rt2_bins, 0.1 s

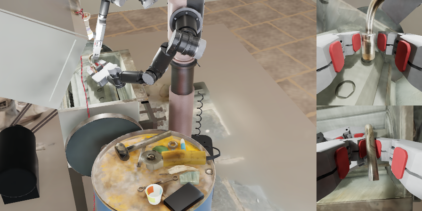R 544 -110 115, 25 7 -97, 16 -99 -3, 14. L 559 -103 59, 53 -82 -24, -73 -58 37, 35. Base. Head 14 58. Camera 66 1994 1378, 3 -79 -61, -100 -4 0

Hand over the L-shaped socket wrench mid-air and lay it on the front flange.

0 129 127 128 128 128 128 221 128 128 128 128 128 128 176 128 128 128 128 128
